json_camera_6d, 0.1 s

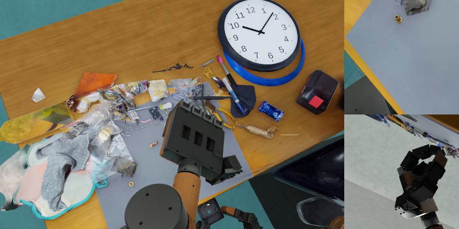R 113 263 735, -45 -89 7, 79 -36 50, 49, tips -92 -72 150, -116 -136 143, -76 -139 150, -37 -91 43, -18 -109 36. L 51 104 736, -21 56 80, -36 -80 47, 33, tips -96 78 145, -92 109 144, -70 128 141, -37 90 43, -18 109 35. Camera 760, 10 -30 -95
{"right": {"position": [0.113, 0.263, 0.735], "rotation": [0.420, -0.281, -0.863, 0.789, -0.357, 0.501], "gripper": 0.049, "thumb": [-0.092, -0.072, 0.150], "index": [-0.116, -0.136, 0.143], "middle": [-0.076, -0.139, 0.150], "ring": [-0.037, -0.091, 0.043], "little": [-0.018, -0.109, 0.036]}, "left": {"position": [0.051, 0.104, 0.736], "rotation": [-0.907, 0.193, -0.374, -0.364, -0.805, 0.469], "gripper": 0.033, "thumb": [-0.096, 0.078, 0.145], "index": [-0.092, 0.109, 0.144], "middle": [-0.070, 0.128, 0.141], "ring": [-0.037, 0.090, 0.043], "little": [-0.018, 0.109, 0.035]}}

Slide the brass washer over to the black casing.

{"right": {"position": [0.113, 0.263, 0.735], "rotation": [0.420, -0.281, -0.863, 0.789, -0.358, 0.500], "gripper": 0.047, "thumb": [-0.092, -0.072, 0.150], "index": [-0.116, -0.136, 0.144], "middle": [-0.076, -0.138, 0.150], "ring": [-0.038, -0.091, 0.042], "little": [-0.018, -0.109, 0.035]}, "left": {"position": [0.051, 0.105, 0.741], "rotation": [-0.907, 0.193, -0.374, -0.364, -0.805, 0.468], "gripper": 0.032, "thumb": [-0.095, 0.078, 0.145], "index": [-0.092, 0.109, 0.144], "middle": [-0.070, 0.128, 0.141], "ring": [-0.037, 0.091, 0.043], "little": [-0.019, 0.110, 0.035]}}
